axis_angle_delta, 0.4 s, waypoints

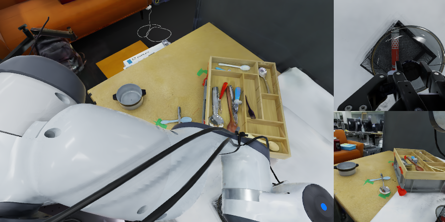R 556 -394 119, -6 -1 -100, -70 72 4, 31. Camera 348 -286 791, 20 42 -88, 90 -43 0

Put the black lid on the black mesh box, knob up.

position: 1.5 -0.5 -2.2; rotation: 0.14 -0.93 0.35 3.6; gripper: 0.0
